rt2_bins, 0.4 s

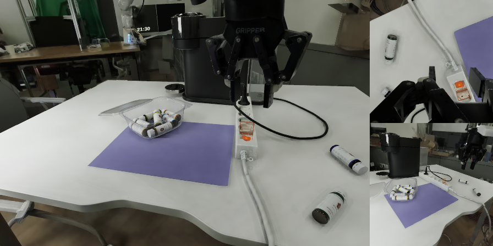R 401 -242 185, 5 -7 -100, 36 93 -4, 50. Camera 74 -239 306, 84 28 -46, 30 -95 -5

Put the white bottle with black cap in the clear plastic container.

0 121 97 107 132 131 115 112
